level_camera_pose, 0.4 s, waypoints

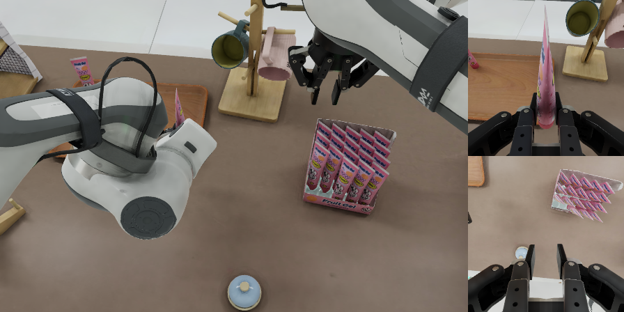R 140 490 456, -2 100 1, 100 2 -3, 30. L -110 675 537, 1 53 85, 100 -1 -1, 23. Camera 851, -1 82 57, 100 1 0
R535622364498600501600502497030 L472669384501553585600499499023

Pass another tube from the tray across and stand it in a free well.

R520620363500600500596500471030 L496661375514552584599500484000
